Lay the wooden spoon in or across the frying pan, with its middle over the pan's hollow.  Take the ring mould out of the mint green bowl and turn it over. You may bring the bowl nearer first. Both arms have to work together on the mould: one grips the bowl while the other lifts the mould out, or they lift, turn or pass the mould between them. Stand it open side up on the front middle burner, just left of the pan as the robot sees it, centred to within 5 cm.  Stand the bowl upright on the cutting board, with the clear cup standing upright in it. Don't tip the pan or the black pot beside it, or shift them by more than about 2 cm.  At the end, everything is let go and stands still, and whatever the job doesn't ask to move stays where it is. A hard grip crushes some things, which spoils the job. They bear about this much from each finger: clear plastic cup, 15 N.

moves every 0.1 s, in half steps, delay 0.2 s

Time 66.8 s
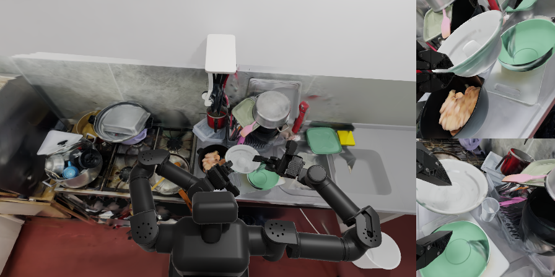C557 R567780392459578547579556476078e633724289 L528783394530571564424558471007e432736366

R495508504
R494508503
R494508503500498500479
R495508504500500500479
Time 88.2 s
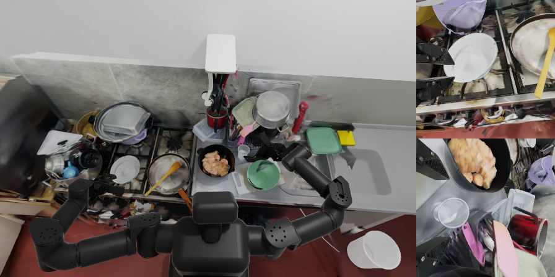C557 R557803426442569543558499581100e625734322 L369810382502585552477551417024e375708278

R490524510499500502495
R489524508500500500494
R489526508498500499495
R486524509500500500495
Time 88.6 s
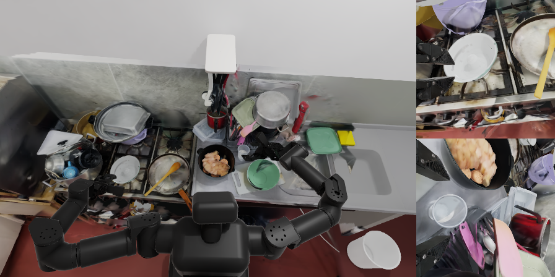C557 R555807428441569542558499582097e623736325 L369810382502585552477551417024e375708278

R488524509
R489526508
R488524509
R494516503498500499495
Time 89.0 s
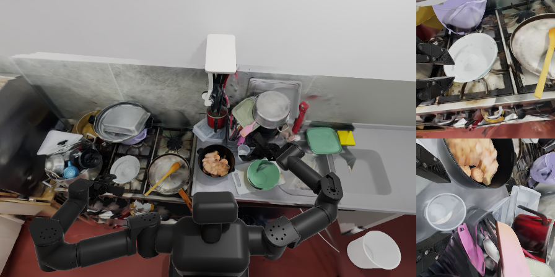C557 R552812430441569543558499582091e621738328 L369810382502585552477551417024e375708278

R500508500498500499495
R504502500500502500494
R502502501500500500494
R501502498499500502494
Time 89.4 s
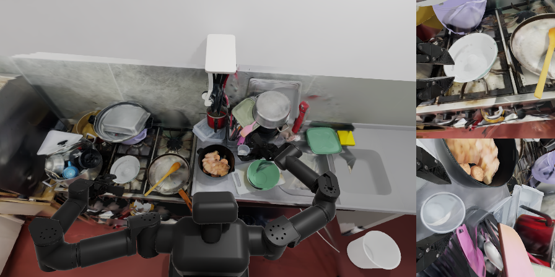C557 R551814431441569542558499581087e620739329 L369810382502585552477551417024e375708278

R503502499500500500494
R503502499500500500494
R503500499500500500494
R500500500500500500494
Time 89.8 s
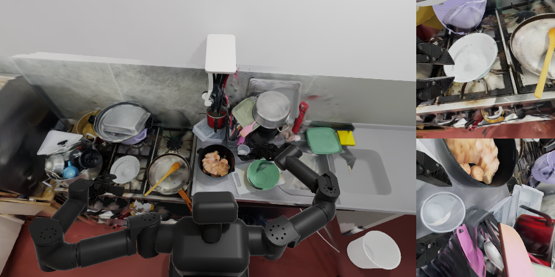C557 R551814431441569542558499582080e620739329 L369810382502585552477551417024e375708278

R500500500500500500494
R500500500500500500494
R500500500500500500494
R500500500500500500494
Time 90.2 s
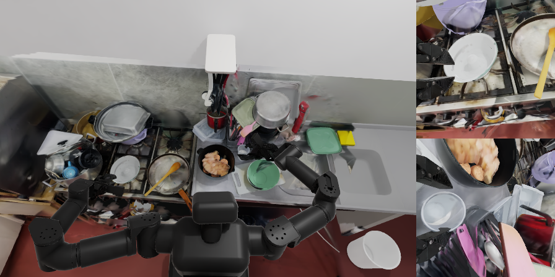C557 R551814431441569542558499582073e620739329 L369810382502585552477551417024e375708278

R500500500500500500494
R500500500500500500494
R500500500500500500494
R500500500500500500494
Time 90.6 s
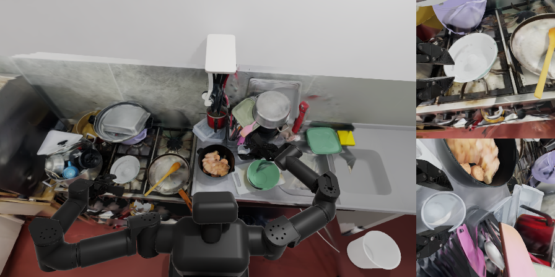C557 R551814431441569542558499582066e620739329 L369810382502585552477551417024e375708278

R500500500500500500495
R500500500500500500495
R500490500500500500507
R500480500
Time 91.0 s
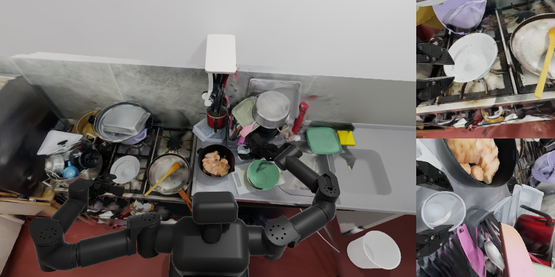C557 R551814431441569542558499582064e620739329 L369810382502585552477551417024e375708278

R501472498
R502468496
R504470493
R505472491
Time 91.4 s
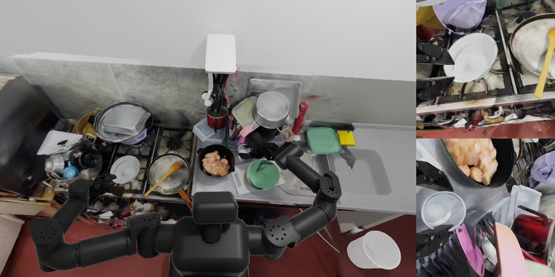C557 R551811431441569542558500581064e621737328 L369810382502585552477551417024e375708278

R507472492
R507472492
R507472492
R506474489
